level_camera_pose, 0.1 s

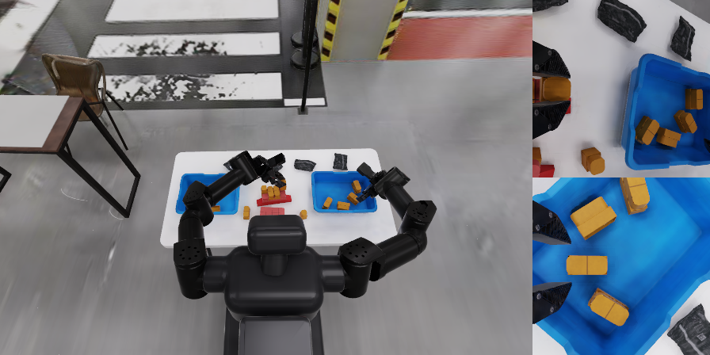R 458 1343 693, -18 96 19, 72 0 70, 44. L 56 1290 751, 57 82 10, 16 1 -99, 25. Camera 1437, -2 86 52, 100 2 0
R614836423482596519572500570044 L514822438557582510516501401025

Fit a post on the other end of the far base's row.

R615837423482597519572500569045 L514822438557582510516501401000
